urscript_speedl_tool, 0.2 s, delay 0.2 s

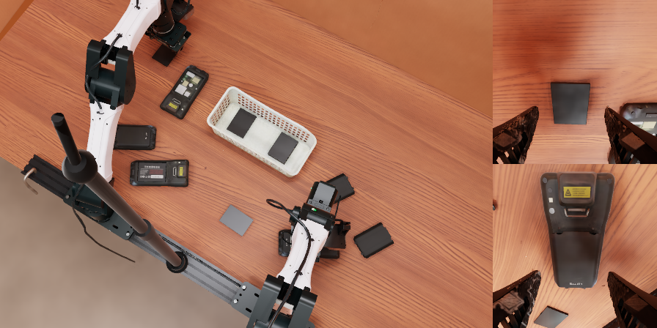R 140 1339 202, 0 100 0, -2 0 -100, 71. L -210 1350 747, 1 100 3, 84 1 -54, 77. Camera 1394, 0 96 28, 100 0 0

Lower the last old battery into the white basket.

speedl(in_tool([0.000, 0.000, 0.000, 0.00, 0.00, 0.00]), a=5) # right
rq_move(66) # right
speedl(in_tool([0.001, 0.002, 0.001, 0.00, -0.01, 0.00]), a=5) # left
rq_move(54) # left
